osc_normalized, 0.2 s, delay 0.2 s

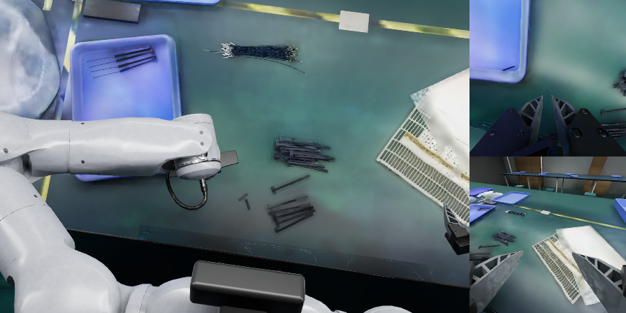R 254 -402 184, 78 29 -55, 35 -94 1, 81. L 263 102 54, 1 0 -100, 34 -94 0, 15. Camera 91 16 1081, 21 3 -98, 13 -99 0

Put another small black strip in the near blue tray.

[0.000, 0.000, 0.000, 0.000, 0.000, 0.000, -0.96, -0.067, -0.155, -0.076, 0.003, -0.004, 0.055, 0.62]
